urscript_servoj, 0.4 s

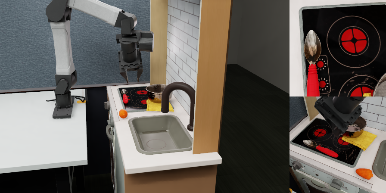R joints -15 89 67 -70 -35 -102, 277 -6 102, 13 56 -82, 99 -8 10, 38. Camera 162 -1214 496, 12 93 -36, 99 -13 0
servoj([-0.2550, 1.5533, 1.1758, -1.2155, -0.6193, -1.7806])
rq_move(124)

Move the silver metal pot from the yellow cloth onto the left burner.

servoj([-0.1883, 1.4267, 1.0641, -0.8784, -0.5059, -1.5064])
rq_move(125)
